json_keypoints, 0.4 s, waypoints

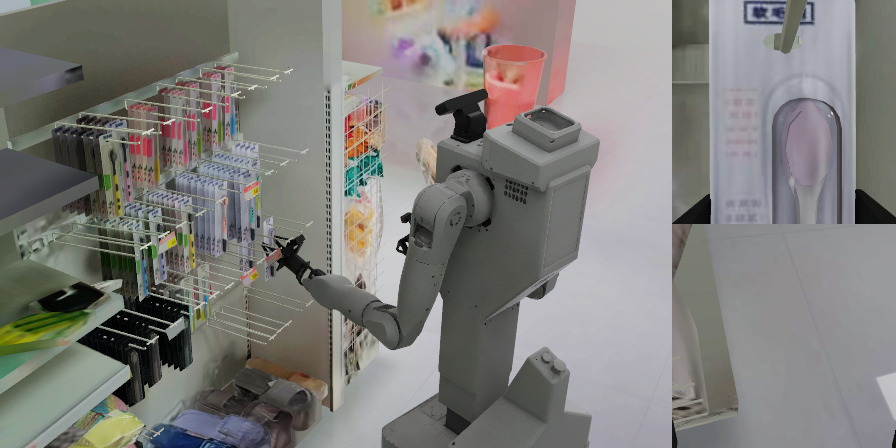R 604 -301 424, 78 -9 -62, 1 -99 15, 89. L 706 265 594, 86 25 45, 28 -96 0, 55. Base. Camera -1318 1731 1953, 67 -58 -46, -66 -75 0
{"right": {"points": [510.6, -290.6, 498.5, 603.9, -247.3, 416.0, 604.9, -355.4, 432.9]}, "left": {"points": [602.5, 235.6, 540.0, 716.0, 228.9, 593.8, 695.2, 301.4, 593.9]}, "base": [0.0, 0.0, 0.000]}

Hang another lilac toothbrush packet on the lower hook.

{"right": {"points": [510.6, -290.4, 498.5, 603.9, -247.2, 416.0, 604.9, -355.2, 432.8]}, "left": {"points": [656.3, 255.0, 543.7, 768.6, 252.6, 597.7, 749.8, 317.1, 597.8]}, "base": [-0.1, 0.0, 0.000]}
